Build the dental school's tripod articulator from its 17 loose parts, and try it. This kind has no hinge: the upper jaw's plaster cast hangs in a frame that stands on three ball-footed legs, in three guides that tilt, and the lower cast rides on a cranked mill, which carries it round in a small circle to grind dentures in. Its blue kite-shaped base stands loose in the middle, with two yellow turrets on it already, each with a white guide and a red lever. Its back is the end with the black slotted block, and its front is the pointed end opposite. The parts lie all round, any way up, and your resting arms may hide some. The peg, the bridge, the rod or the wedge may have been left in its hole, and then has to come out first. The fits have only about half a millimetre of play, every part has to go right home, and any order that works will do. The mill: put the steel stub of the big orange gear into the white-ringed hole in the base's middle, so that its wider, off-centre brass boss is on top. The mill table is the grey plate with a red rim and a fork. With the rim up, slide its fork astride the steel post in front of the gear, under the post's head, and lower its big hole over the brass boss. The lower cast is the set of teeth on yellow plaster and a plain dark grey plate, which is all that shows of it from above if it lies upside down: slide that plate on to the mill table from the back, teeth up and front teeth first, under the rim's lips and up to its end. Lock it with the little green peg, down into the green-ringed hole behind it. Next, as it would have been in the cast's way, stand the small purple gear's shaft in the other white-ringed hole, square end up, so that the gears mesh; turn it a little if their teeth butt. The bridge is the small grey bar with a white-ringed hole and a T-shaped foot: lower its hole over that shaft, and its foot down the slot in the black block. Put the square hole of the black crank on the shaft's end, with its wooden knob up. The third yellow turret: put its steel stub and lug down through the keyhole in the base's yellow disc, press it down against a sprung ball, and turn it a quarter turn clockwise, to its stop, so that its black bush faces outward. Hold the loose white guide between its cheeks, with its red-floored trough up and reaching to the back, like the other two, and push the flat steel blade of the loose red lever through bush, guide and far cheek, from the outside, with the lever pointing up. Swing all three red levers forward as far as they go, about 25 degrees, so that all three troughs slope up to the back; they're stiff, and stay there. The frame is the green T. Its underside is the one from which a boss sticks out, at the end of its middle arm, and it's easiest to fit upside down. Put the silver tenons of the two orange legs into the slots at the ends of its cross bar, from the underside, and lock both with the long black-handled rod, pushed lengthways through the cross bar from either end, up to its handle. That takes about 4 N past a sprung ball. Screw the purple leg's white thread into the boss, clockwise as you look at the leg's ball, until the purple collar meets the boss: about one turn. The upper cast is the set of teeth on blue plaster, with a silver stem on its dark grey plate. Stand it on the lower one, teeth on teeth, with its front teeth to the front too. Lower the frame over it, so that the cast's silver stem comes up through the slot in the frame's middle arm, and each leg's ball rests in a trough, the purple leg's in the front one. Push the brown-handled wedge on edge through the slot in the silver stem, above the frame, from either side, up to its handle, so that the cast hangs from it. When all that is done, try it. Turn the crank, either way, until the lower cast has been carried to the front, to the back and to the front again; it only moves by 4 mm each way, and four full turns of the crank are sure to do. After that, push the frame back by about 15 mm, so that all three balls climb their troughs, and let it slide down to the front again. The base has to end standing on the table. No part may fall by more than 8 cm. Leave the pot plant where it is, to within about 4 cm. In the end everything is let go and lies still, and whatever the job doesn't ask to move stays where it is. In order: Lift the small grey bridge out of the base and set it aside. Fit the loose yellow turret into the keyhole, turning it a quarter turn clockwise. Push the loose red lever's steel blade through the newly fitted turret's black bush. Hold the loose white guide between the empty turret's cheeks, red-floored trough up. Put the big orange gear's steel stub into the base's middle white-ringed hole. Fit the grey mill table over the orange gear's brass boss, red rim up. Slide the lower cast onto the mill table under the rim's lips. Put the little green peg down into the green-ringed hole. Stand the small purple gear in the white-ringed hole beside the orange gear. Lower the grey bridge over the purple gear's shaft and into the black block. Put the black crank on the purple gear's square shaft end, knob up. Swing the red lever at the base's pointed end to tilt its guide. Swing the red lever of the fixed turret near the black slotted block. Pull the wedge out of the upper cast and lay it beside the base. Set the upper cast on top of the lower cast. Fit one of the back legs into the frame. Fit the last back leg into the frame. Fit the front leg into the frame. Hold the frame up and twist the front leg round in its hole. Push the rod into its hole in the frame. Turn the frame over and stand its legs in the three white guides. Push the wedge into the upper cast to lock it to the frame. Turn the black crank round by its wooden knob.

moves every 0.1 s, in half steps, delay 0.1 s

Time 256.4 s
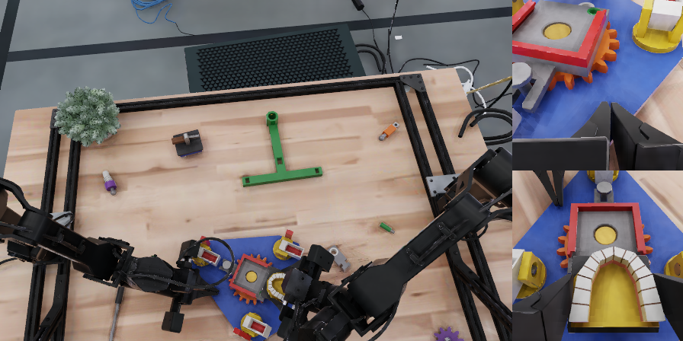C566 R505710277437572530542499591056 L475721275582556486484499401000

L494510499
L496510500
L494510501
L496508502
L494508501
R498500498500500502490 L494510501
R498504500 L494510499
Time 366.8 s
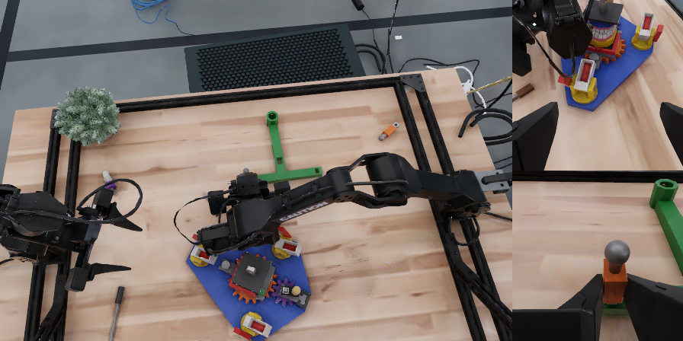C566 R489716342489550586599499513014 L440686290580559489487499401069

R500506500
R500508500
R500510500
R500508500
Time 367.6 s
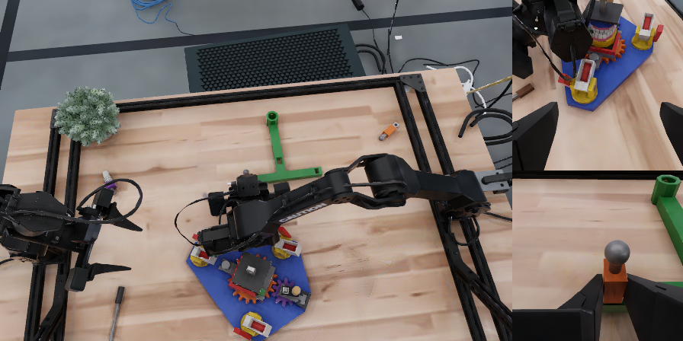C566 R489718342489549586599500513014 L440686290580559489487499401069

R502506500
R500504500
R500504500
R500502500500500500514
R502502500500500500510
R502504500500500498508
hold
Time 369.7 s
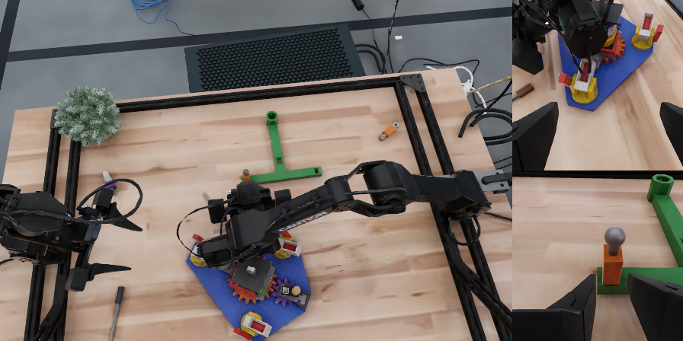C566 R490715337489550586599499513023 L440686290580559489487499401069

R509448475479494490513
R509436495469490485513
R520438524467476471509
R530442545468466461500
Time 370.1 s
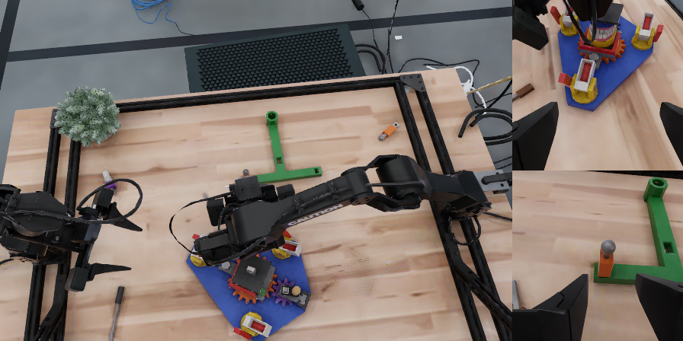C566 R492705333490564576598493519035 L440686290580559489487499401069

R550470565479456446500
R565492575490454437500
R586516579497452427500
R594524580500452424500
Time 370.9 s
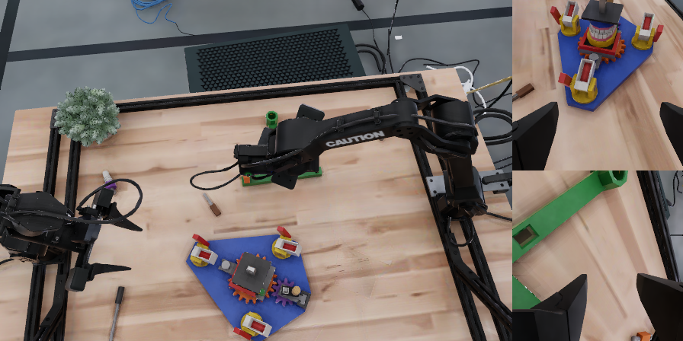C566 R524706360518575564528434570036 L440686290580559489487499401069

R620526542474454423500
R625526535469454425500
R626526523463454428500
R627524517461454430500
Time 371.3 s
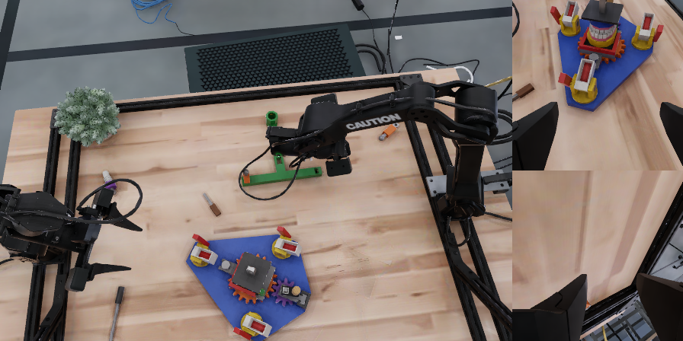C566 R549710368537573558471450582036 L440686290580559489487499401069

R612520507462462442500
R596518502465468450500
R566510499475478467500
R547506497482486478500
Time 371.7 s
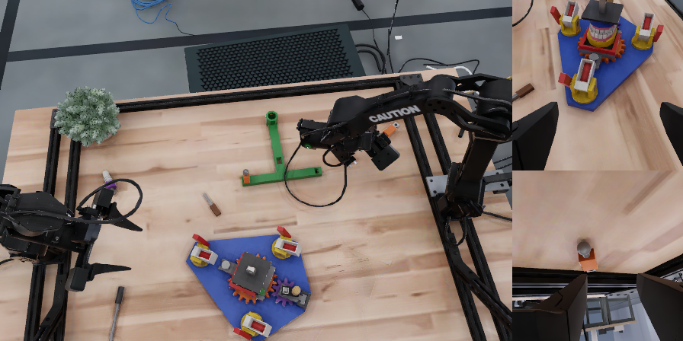C566 R570714369551570551438488578036 L440686290580559489487499401069

R520504498491494491500
R506502501
hold
hold
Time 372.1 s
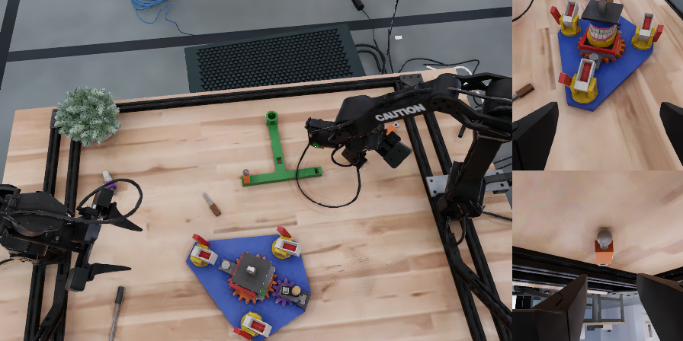C566 R575714369553569549434497575036 L440686290580559489487499401069

hold
R504504502
R508508505
R511516509
R513518511
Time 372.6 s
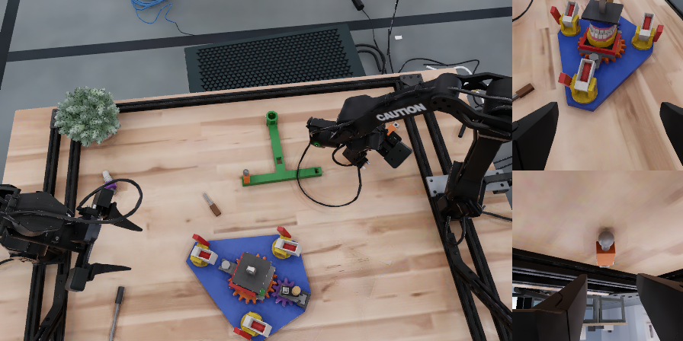C566 R576715369553570549434497575036 L440686290580559489487499401069

R513516511
R509512507
R510512505498498498500
R509512507
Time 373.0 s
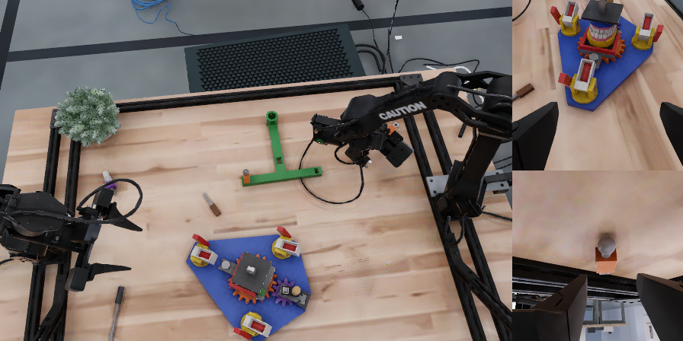C566 R578718371553570549434497575036 L440686290580559489487499401069

R511512507
R509510507
R509510507
R508508505
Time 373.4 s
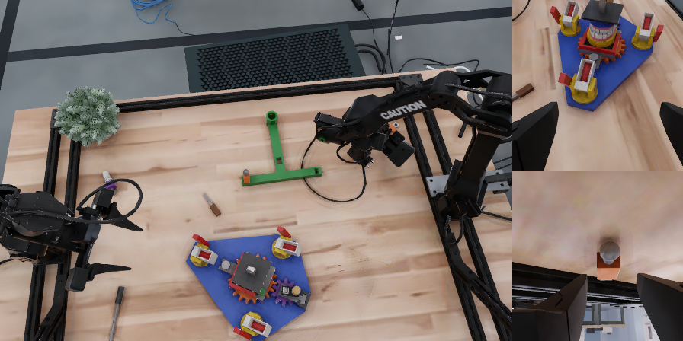C566 R580721373553570549434497575036 L440686290580559489487499401069

R506508505
R504506502
R506506505
R508506505
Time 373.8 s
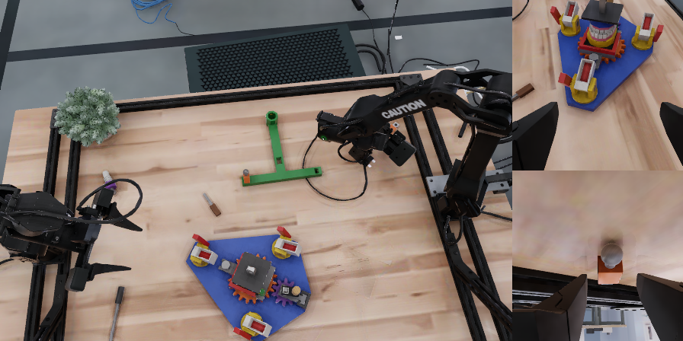C566 R581722374553570549434498575036 L440686290580559489487499401069

R506508505
R506508505
R506506505
R508506505
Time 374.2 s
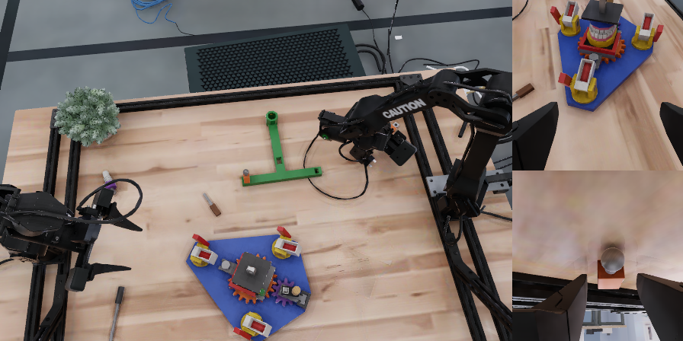C566 R582723375552570549434497575036 L440686290580559489487499401069

R506506503
R506506505
R506506505
R504506502
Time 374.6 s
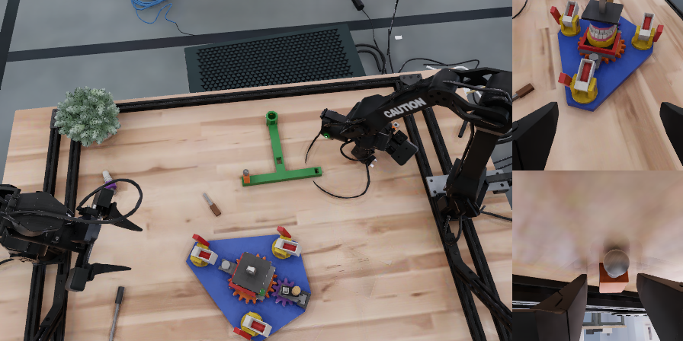C566 R583724375553570549434498575036 L440686290580559489487499401069

R502504500500500500473
R502500500500500500473
R502500500500500498483
R500500500500500498492
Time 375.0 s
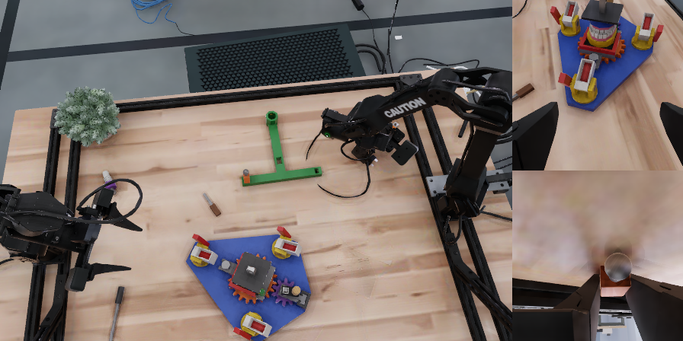C566 R583725375553570549434498575018 L440686290580559489487499401069

R500500500500500500492
R502500500500500500492
hold
hold
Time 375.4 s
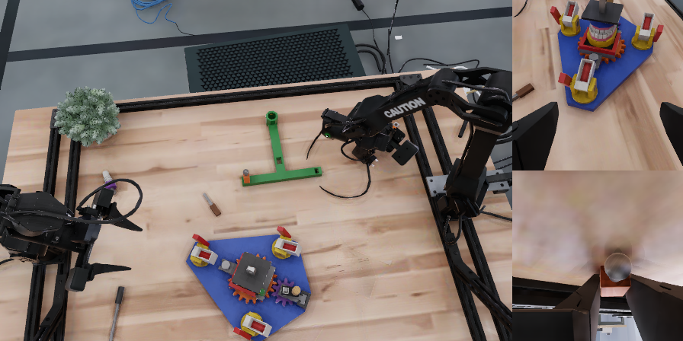C566 R583725375553569549434498575018 L440686290580559489487499401069

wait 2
R500492500
R500486500
R496470500500500502490
R496458498500502504490
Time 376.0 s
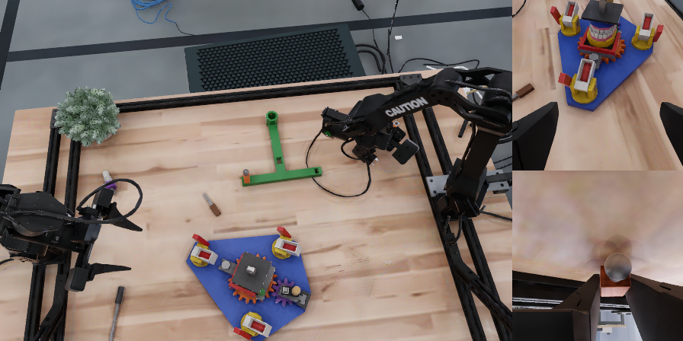C566 R583723376553570549434498575018 L440686290580559489487499401069

R487446493498506516490
R479438486497512528490
R466452476494518542490
R459466470493520550490
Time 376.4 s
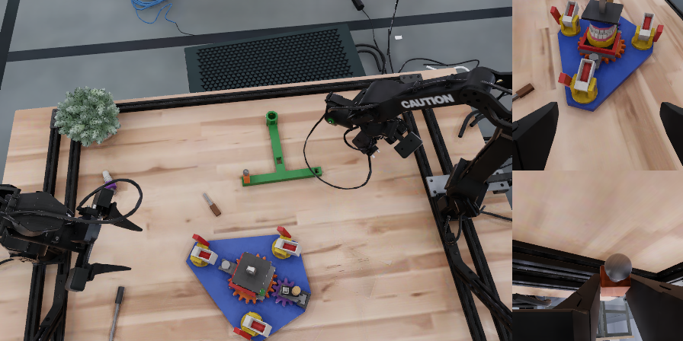C566 R580712373546577545439491578018 L440686290580559489487499401069

R447490467490522557490
R439506466486522561490
R431516467484520561490
R427518466482518560490
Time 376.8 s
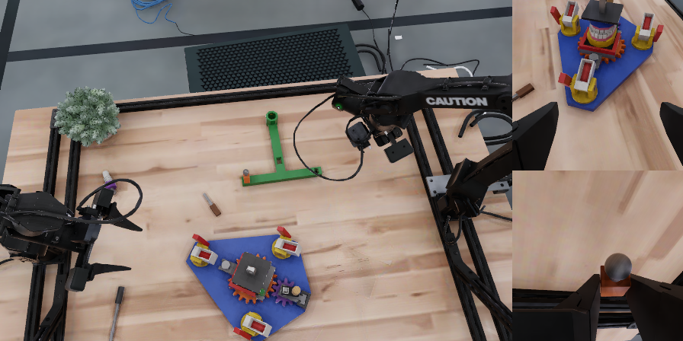C566 R569711367519593533458477588018 L440686290580559489487499401069

R423510464480518560490
R421504462478516560490
R420492460476512560490
R422484460474508560490
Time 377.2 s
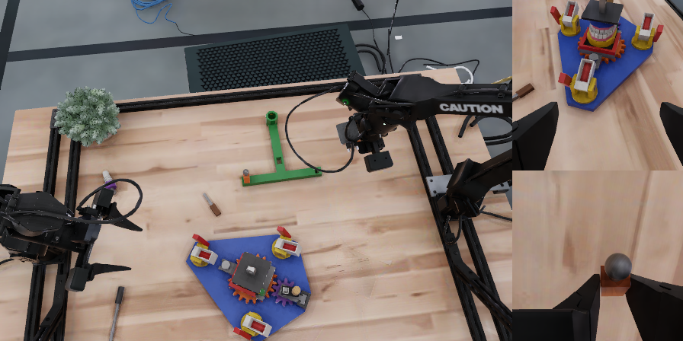C566 R553712359482597519480477595018 L440686290580559489487499401069

R424486456472504559490
R426496454470502557490
R440504458473500548490
R454506461476498542490
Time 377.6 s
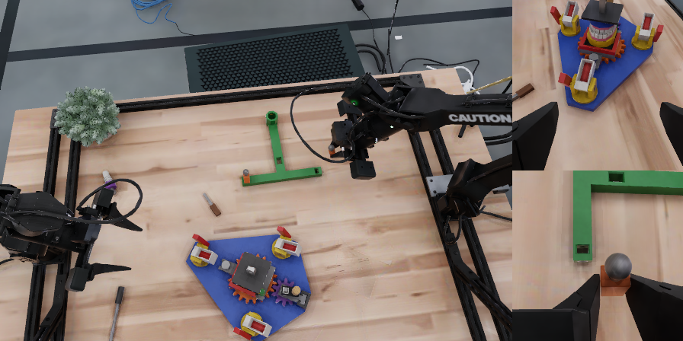C566 R538710351446584503490491599018 L440686290580559489487499401069

R473510469483496528490
R484512480490496519490
R493508491495498508490
R498502496
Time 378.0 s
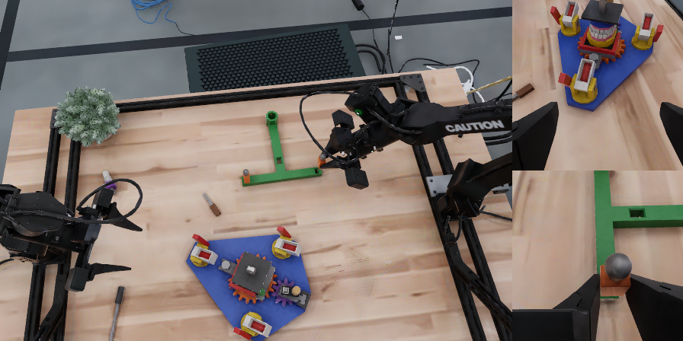C566 R533712346432573494490499599018 L440686290580559489487499401069

hold
hold
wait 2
R496502502
R494504501502498502490
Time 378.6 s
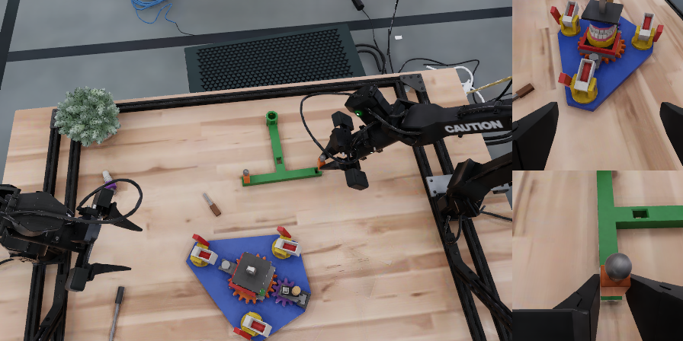C566 R533712345432573493490500599018 L440686290580559489487499401069

R492506501
R492508501
R496506500
hold
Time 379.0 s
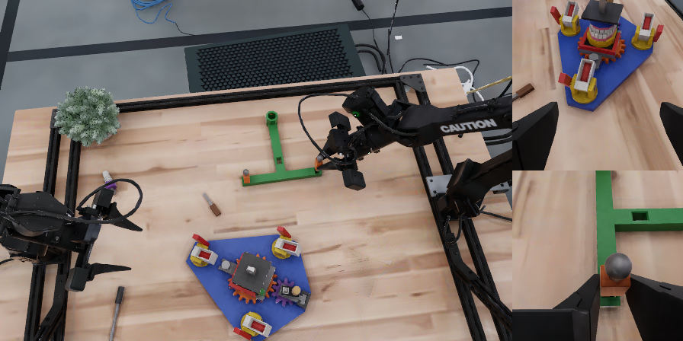C566 R531713346431572493489499599018 L440686290580559489487499401069

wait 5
R500502500
R500504500
R502508500
R500508500500500502490
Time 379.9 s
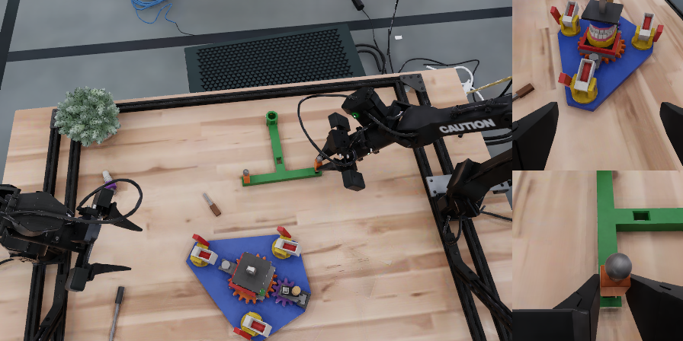C566 R531714345431572493489499599018 L440686290580559489487499401069

R500508502
R500510500
R500510500
R500510500
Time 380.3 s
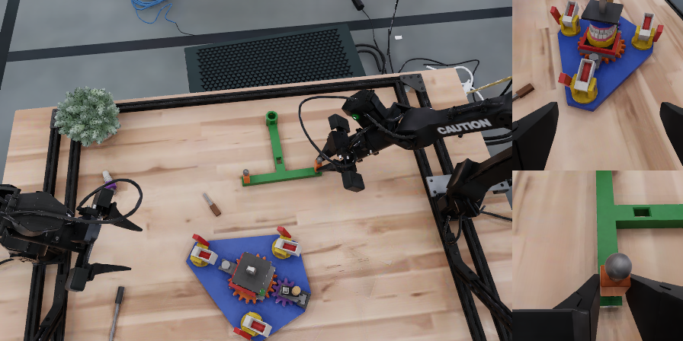C566 R531715346431572493489499599018 L440686290580559489487499401069

R500510500
R500506500
R500506500
R500510500
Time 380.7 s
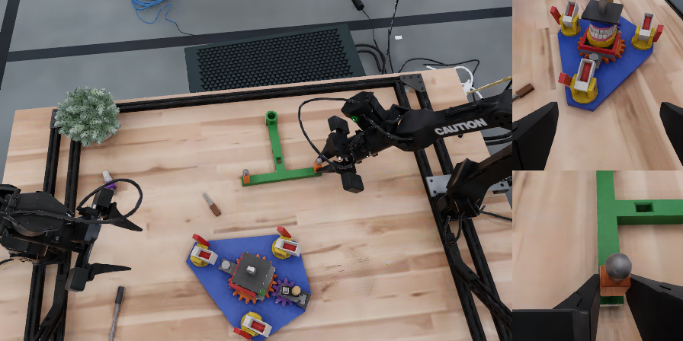C566 R531717346431572493489499599018 L440686290580559489487499401069

R500510500
R500508500
R500506500
hold
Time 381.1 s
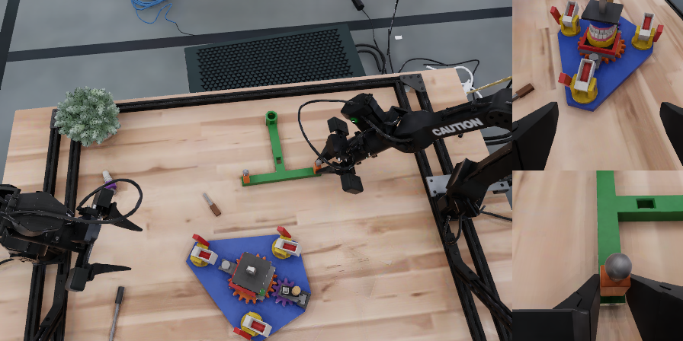C566 R531718346430572493489499599018 L440686290580559489487499401069

hold
hold
hold
hold
R500500500500500500514
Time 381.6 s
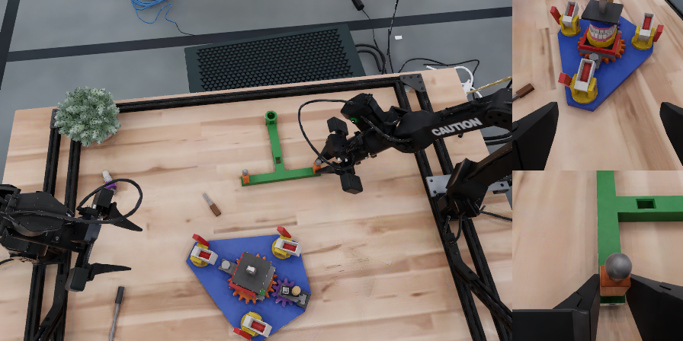C566 R531718346430571493489499599018 L440686290580559489487499401069

R500500500500500500510
R502502500500500500508
hold
hold
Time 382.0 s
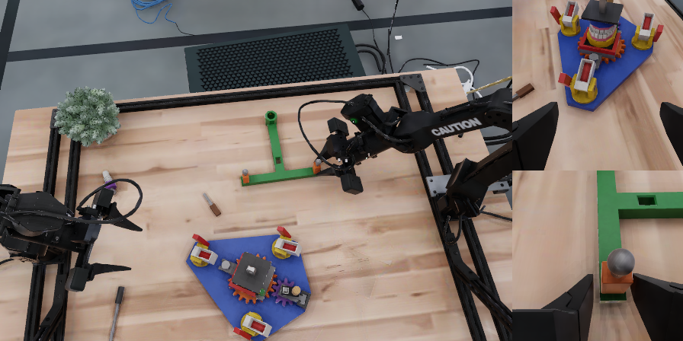C566 R531719346431572493489499599027 L440686290580559489487499401069

hold
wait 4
R504496500 L503506512510500505463
R510490501 L503510526519500508463
R522480500 L503520555538504518475
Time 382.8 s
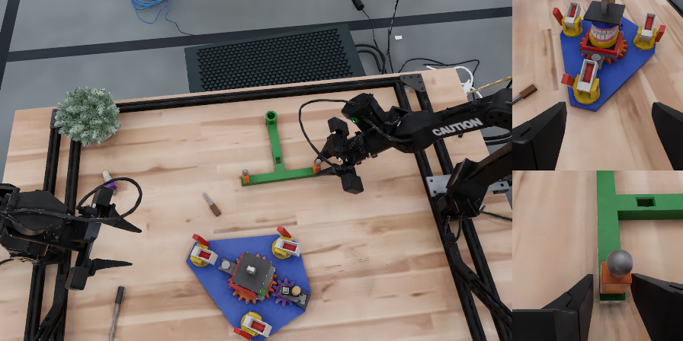C566 R532718346430571493489499599027 L440685292580560491487502401048

R530472501 L500532576552508527494
R528462485502496498500 L488538599558514540500
R524454466502494498500 L479544612561520550500
R514448437504492500500 L462546617552526558500
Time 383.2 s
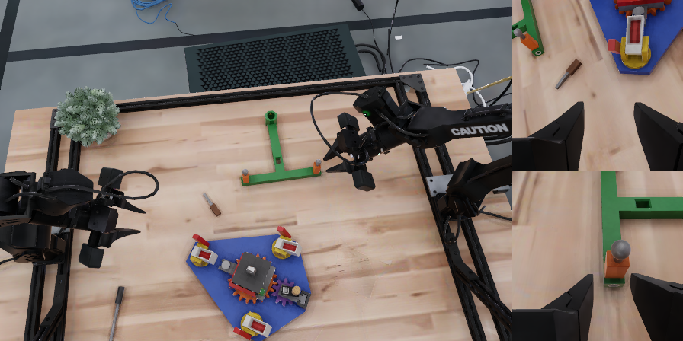C566 R537712344431572492487498599027 L438692308565576510476533408032

R508446418504492502500 L448546613542530563500
R512446401503488506500 L433544606526534563500
R517442391501488510500 L426540595514538562500
R529442388497488514500 L413538584501540554500
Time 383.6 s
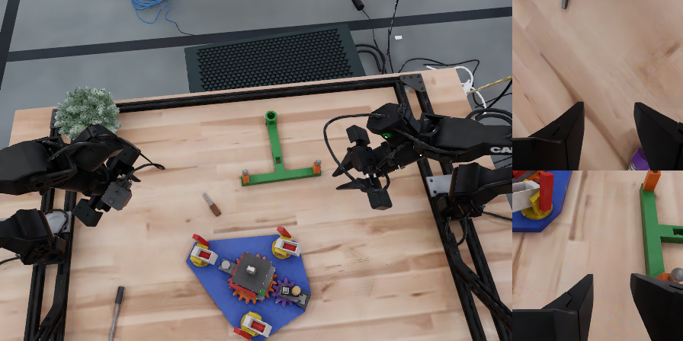C566 R539700327429570488479495598027 L427702331531593521442536427032

R541442394492488517500 L406538573489542549500
R547452416490488517500 L412532555482538536500
R547458432488490515500 L424526539479534526500
R537470455489494509500 L445518523482524516500
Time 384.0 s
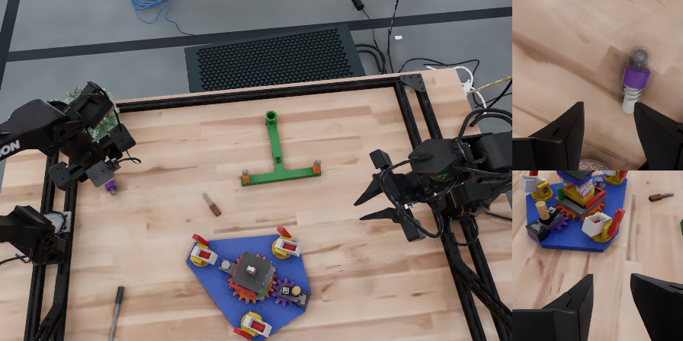C566 R547689307423561479471497596027 L409708344506600508417509445032

R527480473491496507500 L463512512487516509500
R511490489496498504500 L483506504494508503500
R504498496 L494502501
hold
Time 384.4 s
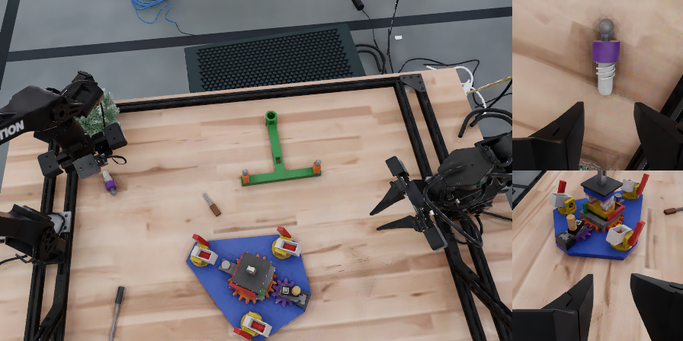C566 R552685302421555474469500595027 L403710346500600500412500453032

hold
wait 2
L500506500
L500512502
L500526502
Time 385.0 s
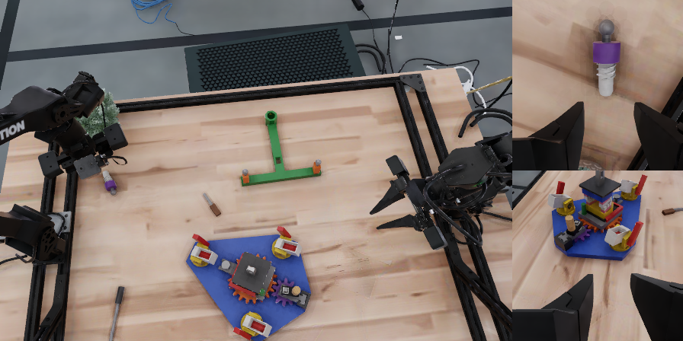C566 R552685302421555474469500595027 L403711346500600500412500453032

L500534504500498500500
L498536502
L498532500
L500526500
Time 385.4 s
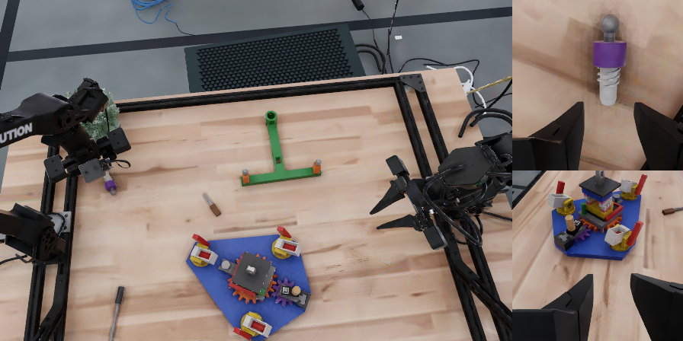C566 R552685302421555474469500595027 L403717347500600500412500453032

L500518500
L500514500
L500514500
L500512500
